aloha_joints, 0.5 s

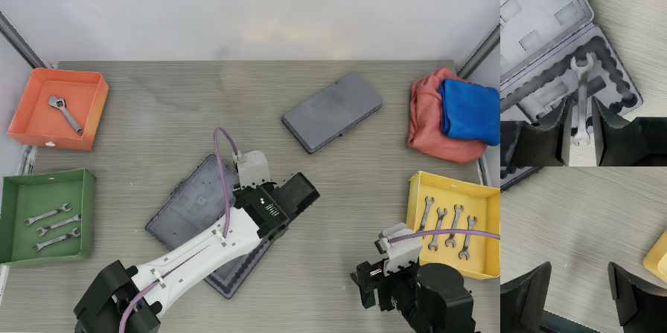R joints 13 40 32 -35 -7 -6, 213 -236 136, 68 29 -67, 38 -92 0, 61. L joints -51 126 104 -55 -31 -66, 344 -13 70, 51 18 -84, 33 -94 0, 21. Camera 135 -7 863, 37 1 -93, 1 -100 0
[-0.891, 2.206, 1.815, -0.953, -0.548, -1.146, 0.22, 0.229, 0.697, 0.562, -0.606, -0.130, -0.103, 0.66]

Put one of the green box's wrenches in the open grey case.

[-0.887, 2.329, 1.911, -0.980, -0.542, -1.143, 0.06, 0.229, 0.697, 0.562, -0.606, -0.130, -0.103, 0.67]
